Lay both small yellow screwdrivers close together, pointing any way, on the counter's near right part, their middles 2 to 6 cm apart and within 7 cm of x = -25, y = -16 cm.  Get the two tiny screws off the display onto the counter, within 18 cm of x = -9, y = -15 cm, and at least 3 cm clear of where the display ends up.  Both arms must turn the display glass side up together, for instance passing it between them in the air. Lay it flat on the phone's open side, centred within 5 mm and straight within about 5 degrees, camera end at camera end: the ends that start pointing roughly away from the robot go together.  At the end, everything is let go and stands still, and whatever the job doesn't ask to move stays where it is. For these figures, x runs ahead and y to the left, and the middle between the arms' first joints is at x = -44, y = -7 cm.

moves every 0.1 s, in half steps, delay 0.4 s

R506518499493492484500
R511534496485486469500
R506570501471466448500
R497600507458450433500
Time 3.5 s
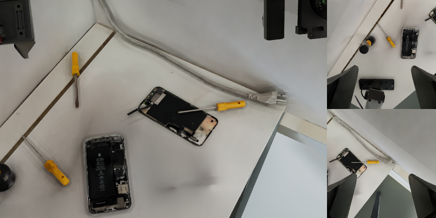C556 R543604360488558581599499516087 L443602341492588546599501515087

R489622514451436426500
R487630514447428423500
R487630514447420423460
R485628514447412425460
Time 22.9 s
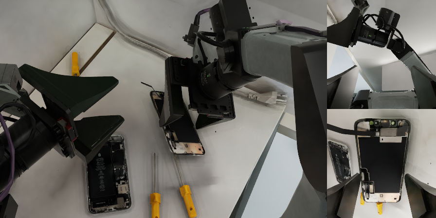C556 R505667358447583520585548524074 L480623339567499574500400500086

L498504502
hold
hold
L502504498
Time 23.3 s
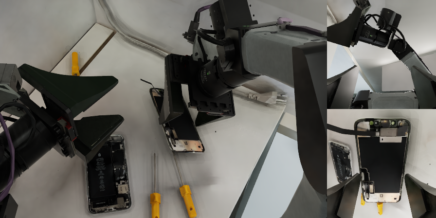C556 R505667359447582521584548524074 L480623339567499575500400500086

R485480503501510516490
R470460509504520531490
R457428500504530554490
R454412485501536569490
R454392465496534587490
R454376455494530597490
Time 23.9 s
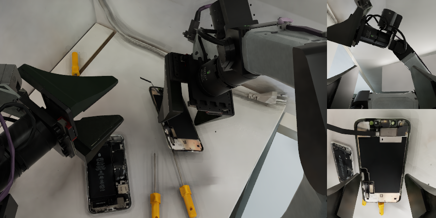C556 R504664360444579525583552522074 L480623339566500575500400500086

R456370451494518597490
R461368450493508592490
R463372448492494586490
R466378441491486580490
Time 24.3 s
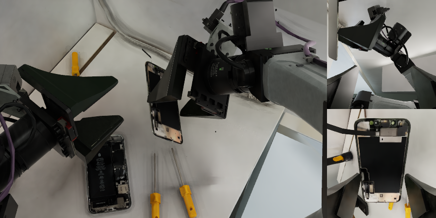C556 R499649356426553540561578510074 L480623339566500575500400501086

R471404448490482565490
R476424457490482551490
R481458470492486531490
R482490478491490517490
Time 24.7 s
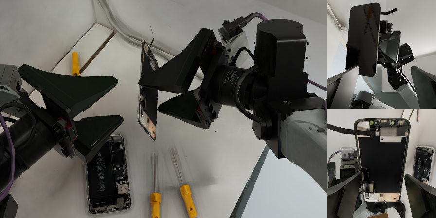C556 R494631348411518542523597505074 L480623339566500575500400501086

R488512488491494506490
R491520494491498502490
R494522497492500500490
R494522497492500500490
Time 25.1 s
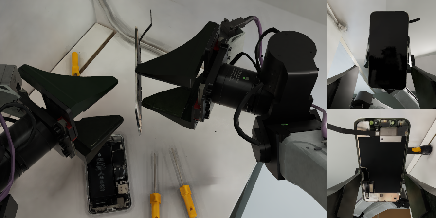C556 R491621344407500536502600504074 L480623339566500575500400501086

R496524497494500501490
R496524497494500501490
R496520499
R498508502
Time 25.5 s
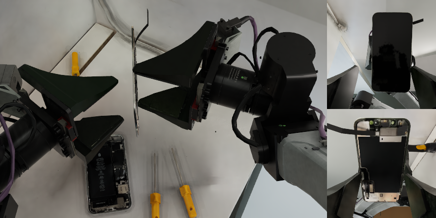C556 R491621343406500535501600503074 L480623339566500575500400501086

hold
hold
hold
hold
